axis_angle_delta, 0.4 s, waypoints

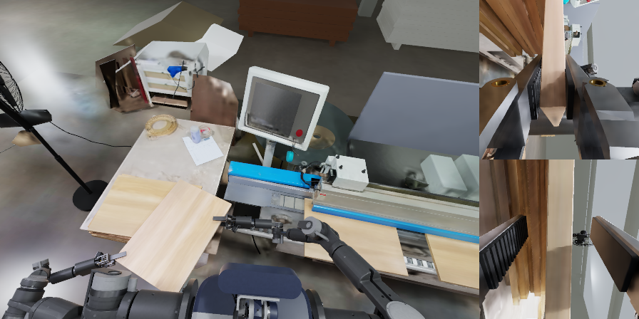R 452 187 131, -4 100 1, -1 -1 100, 58. L 241 591 131, 42 -91 0, 0 0 100, 15. Camera -54 42 1288, 63 3 -78, 8 -100 2

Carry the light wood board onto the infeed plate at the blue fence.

right position: -0.3 0.1 -0.3; rotation: -0.63 0.47 -0.62 0.6; gripper: 0.0
left position: -0.1 0.1 -0.2; rotation: 0.76 0.65 -0.01 0.6; gripper: 0.0
